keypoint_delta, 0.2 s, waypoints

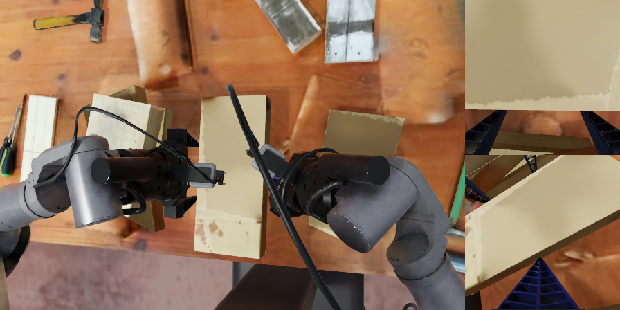R -150 730 -39, -69 72 8, 43 32 85, 0. L -304 729 -29, 21 98 0, -5 1 -100, 103. Camera 804, -30 95 1, 95 30 0

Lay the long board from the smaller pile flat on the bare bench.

R480504500492491495490493495 L500500497502501502509498501
